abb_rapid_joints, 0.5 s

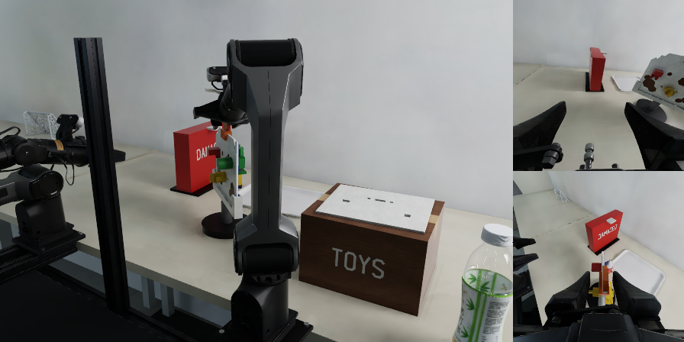R joints 40 83 -62 30 23 -34, 301 5 277, 50 65 -57, 79 -61 -1, 41. L joints -4 1 1 4 20 -8, 178 289 185, 96 -6 -26, -4 -100 7, 100. Camera -507 -614 491, 79 52 -31, 55 -84 0
T_ROB_R: MoveAbsJ [39.5,83.4,-62.0,29.9,23.2,-34.3], vmax, fine, tool0;
T_ROB_R: g_MoveTo 41.0;
T_ROB_L: MoveAbsJ [-4.4,1.1,1.0,3.6,20.1,-8.5], vmax, fine, tool0;
T_ROB_L: g_MoveTo 99.8;

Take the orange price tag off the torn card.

T_ROB_R: MoveAbsJ [39.6,83.4,-62.0,29.2,22.0,-33.6], vmax, fine, tool0;
T_ROB_R: g_MoveTo 34.8;
